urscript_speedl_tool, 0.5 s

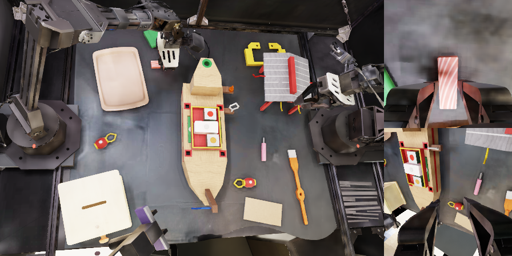R 409 632 302, -53 85 3, 85 53 3, 32. L 50 845 515, 0 100 1, 15 1 -99, 23. Camera 861, 17 93 32, 98 -18 0

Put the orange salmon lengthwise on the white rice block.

speedl(in_tool([0.000, 0.000, 0.000, 0.00, 0.00, 0.00]), a=5) # right
rq_move(95) # right
speedl(in_tool([-0.004, 0.041, -0.102, 0.00, 0.00, 0.01]), a=5) # left
rq_move(255) # left
